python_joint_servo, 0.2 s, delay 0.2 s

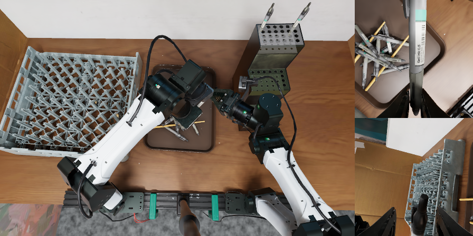R joints 12 67 37 18 -41 66, 328 -74 282, 59 79 -15, 14 -29 -95, 34. L joints -42 98 103 -77 7 4, 266 -9 261, 15 -28 -95, -73 -68 9, 10. Camera 24 19 906, 34 1 -94, 2 -100 -1
right.servo_j([0.216, 1.166, 0.653, 0.311, -0.722, 1.152])
right.gripper.move(0.034)
left.servo_j([-0.730, 1.708, 1.795, -1.347, 0.126, 0.068])
left.gripper.move(0.010)

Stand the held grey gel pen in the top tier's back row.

right.servo_j([0.216, 1.166, 0.653, 0.311, -0.719, 1.154])
right.gripper.move(0.000)
left.servo_j([-0.730, 1.708, 1.796, -1.346, 0.127, 0.071])
left.gripper.move(0.000)
